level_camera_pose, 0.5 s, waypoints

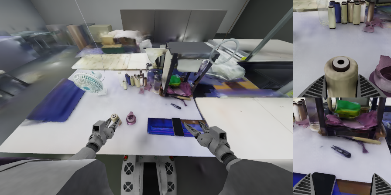R 326 556 246, -10 50 86, 99 0 12, 99. L -241 581 288, 8 50 86, 100 0 -10, 50. Base. Head 0 48. Camera 674, 0 75 66, 100 0 0
R582639311490550586599500512099 L440645322508550586600500490050 B500500500 E500500

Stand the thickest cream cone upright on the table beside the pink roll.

R582639312490550586599500512101 L440645322508550586600500490066 E500499
